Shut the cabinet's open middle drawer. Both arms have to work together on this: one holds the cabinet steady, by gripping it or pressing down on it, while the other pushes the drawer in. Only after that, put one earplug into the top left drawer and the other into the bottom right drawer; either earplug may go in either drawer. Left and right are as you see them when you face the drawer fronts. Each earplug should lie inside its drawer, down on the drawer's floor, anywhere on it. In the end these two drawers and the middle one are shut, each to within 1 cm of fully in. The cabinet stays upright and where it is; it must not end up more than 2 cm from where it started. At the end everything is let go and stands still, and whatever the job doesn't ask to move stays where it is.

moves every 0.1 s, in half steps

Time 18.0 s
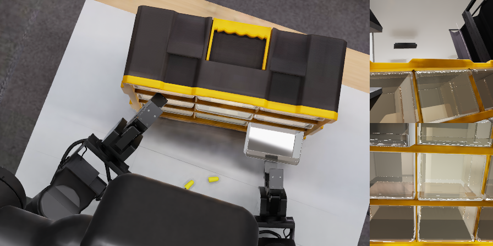C580 R547773281502466594494406466105e559720183 L491735302568462563508589545066e402711215

R490498450 L504484516
R492498467 L500474506
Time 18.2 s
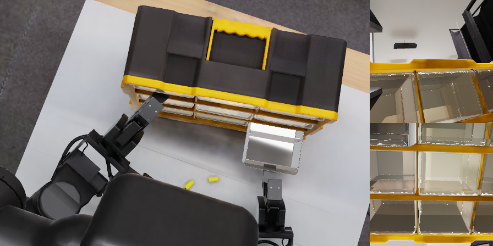C580 R546773277502466594494406466105e559719181 L492733303568462562508589545066e402711216

R495510481 L497484493
R495520487 L495496482
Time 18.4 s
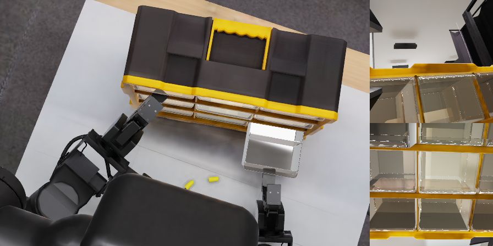C580 R546774275502466594493406466105e558719180 L491732303568462562508589545066e401711215

R494520474 L493498464
R491512459 L491498448
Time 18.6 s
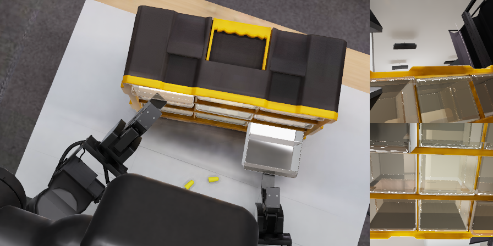C580 R545775273502465594493407465105e558719180 L491732299569462562508589545066e401709213

R479516463480494499460 L488498440
R471520475464490496460 L488498440
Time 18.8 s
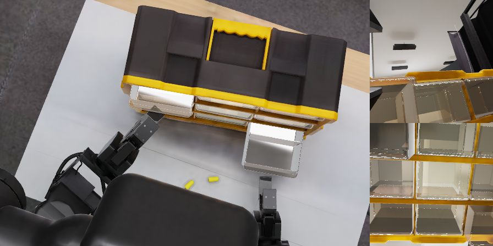C580 R543777270499474597493404474086e559717176 L489732293569462562508589545066e400706209

R470510477464488495460 L490498442
R467510476464490495460 L490498442
